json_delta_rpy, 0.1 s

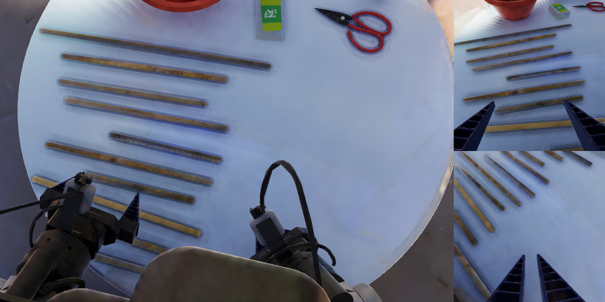R 224 -62 105, 43 44 -79, 72 -70 0, 20. L 243 222 122, 80 -12 -59, -15 -99 0, 103. Camera 136 -15 1143, 21 5 -98, 21 -98 0

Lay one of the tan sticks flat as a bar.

{"right": {"position": {"x": -3.5, "y": 7.7, "z": -1.2}, "rotation": {"roll": -0.1, "pitch": 0.3, "yaw": 1.5}}}
